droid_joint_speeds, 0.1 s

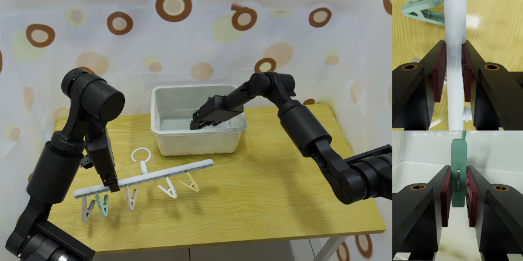R joints -31 91 108 -36 20 61 6, 745 -20 46, 39 39 -83, 12 -92 -38, 12. L joints 22 101 -89 -76 -14 133 -144, 490 224 134, 2 0 -100, 99 17 2, 14. Camera -5 58 914, 64 -7 -76, -11 -99 0

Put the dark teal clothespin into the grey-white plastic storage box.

[0.07, 0.00, 0.04, 0.31, 0.02, -0.22, -0.12, 1.00, 0.00, 0.00, 0.00, 0.00, 0.00, 0.00, 0.00, 1.00]
